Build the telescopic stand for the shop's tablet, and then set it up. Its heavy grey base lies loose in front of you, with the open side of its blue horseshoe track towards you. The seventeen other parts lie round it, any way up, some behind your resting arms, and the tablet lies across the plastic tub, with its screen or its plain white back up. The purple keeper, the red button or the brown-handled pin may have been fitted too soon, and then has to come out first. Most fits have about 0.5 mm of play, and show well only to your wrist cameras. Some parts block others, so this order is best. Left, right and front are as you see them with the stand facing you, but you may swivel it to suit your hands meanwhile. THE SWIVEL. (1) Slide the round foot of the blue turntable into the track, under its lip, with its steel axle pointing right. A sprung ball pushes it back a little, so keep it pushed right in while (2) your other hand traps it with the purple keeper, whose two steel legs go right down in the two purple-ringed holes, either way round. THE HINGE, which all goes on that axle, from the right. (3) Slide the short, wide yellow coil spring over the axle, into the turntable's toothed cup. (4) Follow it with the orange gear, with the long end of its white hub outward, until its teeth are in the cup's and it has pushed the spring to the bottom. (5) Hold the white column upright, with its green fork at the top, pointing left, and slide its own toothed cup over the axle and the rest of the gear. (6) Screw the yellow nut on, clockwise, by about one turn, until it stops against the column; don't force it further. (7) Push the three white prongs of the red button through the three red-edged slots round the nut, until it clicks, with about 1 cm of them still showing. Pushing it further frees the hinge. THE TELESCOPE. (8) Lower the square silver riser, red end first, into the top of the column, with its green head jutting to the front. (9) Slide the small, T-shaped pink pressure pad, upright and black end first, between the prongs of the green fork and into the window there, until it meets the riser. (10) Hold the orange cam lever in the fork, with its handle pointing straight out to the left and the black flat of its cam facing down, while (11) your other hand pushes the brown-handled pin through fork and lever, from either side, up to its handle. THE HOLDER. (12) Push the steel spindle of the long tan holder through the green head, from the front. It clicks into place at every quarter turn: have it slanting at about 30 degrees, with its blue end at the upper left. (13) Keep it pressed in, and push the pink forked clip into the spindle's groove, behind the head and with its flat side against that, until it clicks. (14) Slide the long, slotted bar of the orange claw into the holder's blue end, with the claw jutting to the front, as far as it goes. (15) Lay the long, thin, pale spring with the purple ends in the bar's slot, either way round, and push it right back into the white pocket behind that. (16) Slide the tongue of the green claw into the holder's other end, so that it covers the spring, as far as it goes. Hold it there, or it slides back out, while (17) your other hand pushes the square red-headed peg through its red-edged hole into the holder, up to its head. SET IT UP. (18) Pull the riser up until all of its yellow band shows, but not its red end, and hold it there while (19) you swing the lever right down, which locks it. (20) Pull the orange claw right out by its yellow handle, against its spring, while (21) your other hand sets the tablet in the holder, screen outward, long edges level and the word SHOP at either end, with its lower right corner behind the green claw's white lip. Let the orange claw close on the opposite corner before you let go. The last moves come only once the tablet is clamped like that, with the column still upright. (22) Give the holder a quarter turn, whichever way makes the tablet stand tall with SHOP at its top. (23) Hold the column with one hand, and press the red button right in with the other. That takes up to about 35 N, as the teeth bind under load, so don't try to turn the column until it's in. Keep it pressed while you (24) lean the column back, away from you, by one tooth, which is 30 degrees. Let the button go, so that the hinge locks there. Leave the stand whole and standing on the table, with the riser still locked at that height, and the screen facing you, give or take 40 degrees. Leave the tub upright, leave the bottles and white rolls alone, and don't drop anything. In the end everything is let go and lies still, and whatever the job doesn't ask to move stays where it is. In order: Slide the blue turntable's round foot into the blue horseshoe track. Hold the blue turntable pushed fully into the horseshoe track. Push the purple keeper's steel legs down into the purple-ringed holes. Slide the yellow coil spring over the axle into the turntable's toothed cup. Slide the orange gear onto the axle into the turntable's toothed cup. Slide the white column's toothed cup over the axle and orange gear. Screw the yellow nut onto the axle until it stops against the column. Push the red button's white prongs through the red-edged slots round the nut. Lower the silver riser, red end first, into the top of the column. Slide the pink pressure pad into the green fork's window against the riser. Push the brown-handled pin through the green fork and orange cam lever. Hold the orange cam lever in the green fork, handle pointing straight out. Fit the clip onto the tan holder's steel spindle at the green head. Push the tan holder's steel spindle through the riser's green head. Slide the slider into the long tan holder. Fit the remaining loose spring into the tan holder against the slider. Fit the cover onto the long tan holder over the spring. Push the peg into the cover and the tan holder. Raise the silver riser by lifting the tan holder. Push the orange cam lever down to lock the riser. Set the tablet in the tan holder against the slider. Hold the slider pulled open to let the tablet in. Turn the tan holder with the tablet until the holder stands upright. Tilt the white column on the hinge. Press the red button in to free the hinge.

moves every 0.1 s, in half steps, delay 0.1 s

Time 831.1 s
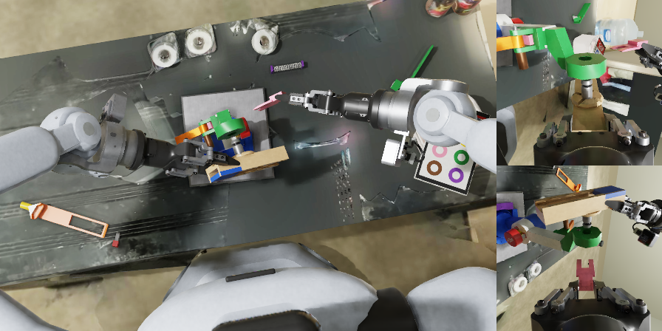C581 R512784330412542523454413484022e636705262 L492792299587549492549415518044e381688264

R481502493 L498504500
R483504493
R483504491500498498490 Le515480517
R483506491 Le519474521
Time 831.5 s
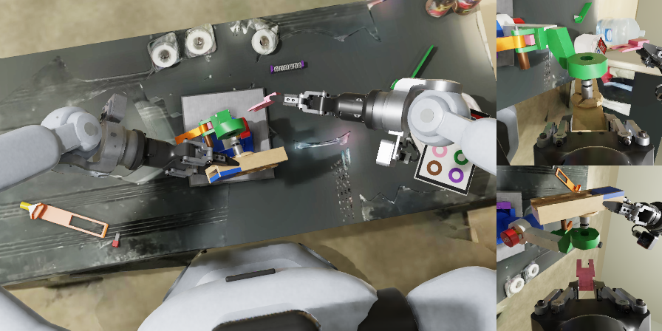C581 R509784329412542522454413484022e635706264 L491793299587549492549415519044e383687266

R483502491
R491502492
R495500495
R496500497
